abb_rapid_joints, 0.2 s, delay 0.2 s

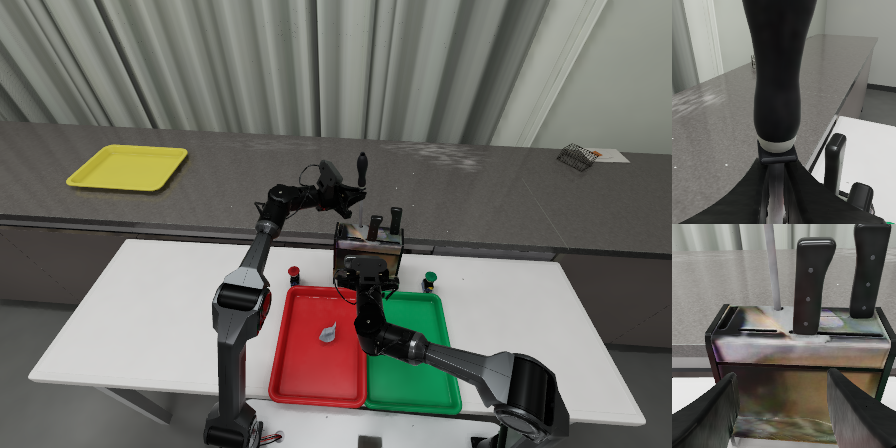R joints 64 102 -77 -82 60 107, 355 18 263, 96 2 -28, 2 -100 0, 48. L joints -8 122 -121 -78 58 77, 520 42 355, 47 -87 -17, -88 -47 -4, 10. Camera -120 74 894, 69 3 -72, 6 -100 1
T_ROB_R: MoveAbsJ [64.5,102.1,-77.2,-82.1,59.7,106.7], vmax, fine, tool0;
T_ROB_R: g_MoveTo 48.2;
T_ROB_L: MoveAbsJ [-7.9,121.8,-120.8,-77.9,57.8,77.2], vmax, fine, tool0;
T_ROB_L: g_MoveTo 9.7;

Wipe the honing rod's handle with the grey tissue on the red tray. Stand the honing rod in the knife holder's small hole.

T_ROB_R: g_MoveTo 48.1;
T_ROB_L: MoveAbsJ [-8.2,121.9,-114.0,-82.3,57.2,85.2], vmax, fine, tool0;
T_ROB_L: g_MoveTo 0.0;
